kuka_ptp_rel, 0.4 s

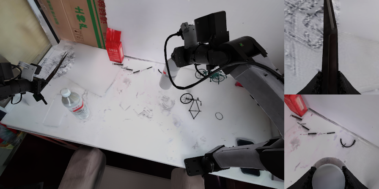R joints 18 86 91 -50 3 3, 395 -283 289, 69 16 -71, 22 -98 0, 32. L joints -2 109 66 -4 16 17, 485 330 68, 64 -32 -70, -44 -90 0, 20. Camera 23 -58 678, 47 -14 -87, -15 -99 7

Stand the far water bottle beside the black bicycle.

R: PTP_REL {A1 6.13, A2 4.44, A3 1.12, A4 3.32, A5 -0.28, A6 0.14}
R: GRIP(0.0)
L: GRIP(0.0)
